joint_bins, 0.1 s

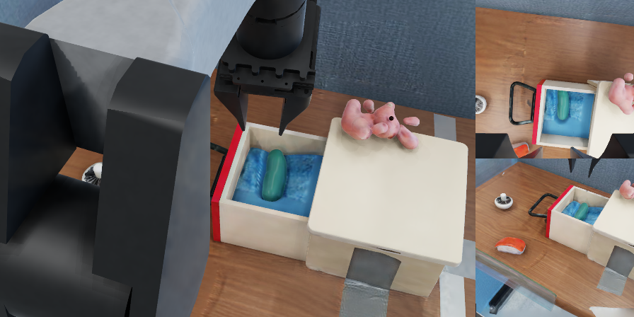R joints -6 104 98 -70 -3 -10, 350 -35 171, 25 2 -97, 8 -100 0, 33. Camera -11 -97 610, 58 14 -81, 23 -97 0

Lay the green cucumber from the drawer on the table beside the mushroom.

128 128 129 127 128 128 114
